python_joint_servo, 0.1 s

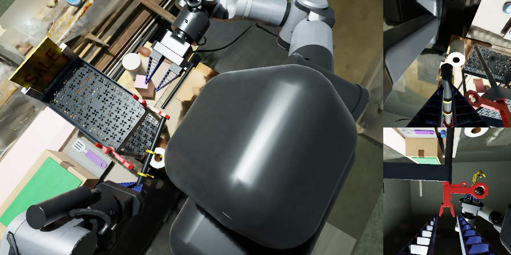R joints -17 -62 9 -103 -136 67 9, 329 -121 346, 8 95 -29, -100 8 -1, 36. L joints -52 79 -26 -138 108 86 -87, 218 139 315, -11 -28 -95, 96 21 -17, 15. Camera 113 25 950, 10 -16 -98, -86 -51 0
right.servo_j([-0.293, -1.087, 0.156, -1.798, -2.380, 1.167, 0.159])
right.gripper.move(0.036)
left.servo_j([-0.909, 1.377, -0.454, -2.408, 1.893, 1.494, -1.515])
left.gripper.move(0.015)

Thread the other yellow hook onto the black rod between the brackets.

right.gripper.move(0.035)
left.servo_j([-0.909, 1.375, -0.455, -2.403, 1.891, 1.493, -1.513])
left.gripper.move(0.000)
